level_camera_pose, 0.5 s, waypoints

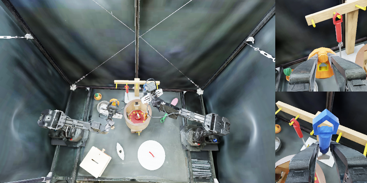R 63 908 461, -40 50 77, 88 -2 47, 17. L -155 982 395, 16 24 96, 96 21 -21, 17. Camera 1252, 1 90 44, 100 -1 0
R516727365460550577588498547017 L461746349516524596596521479017

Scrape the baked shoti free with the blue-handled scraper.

R525728359437552558567500574000 L463731359505501600600507495000
